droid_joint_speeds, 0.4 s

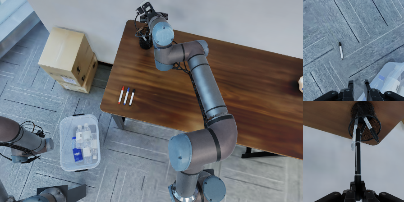R joints 97 -63 71 -151 -94 3, 832 -190 993, 80 3 -60, -4 100 0, 12. L joints 99 -34 131 -187 -90 -210, 380 607 333, 0 0 -100, 64 -77 0, 22. Camera 138 -74 1854, 28 -8 -96, -10 -99 5

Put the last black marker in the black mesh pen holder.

[0.00, 0.00, 0.00, 0.01, 0.00, -0.01, 1.00, 0.23, 0.67, -0.57, -0.09, 0.01, 0.03, 0.75]
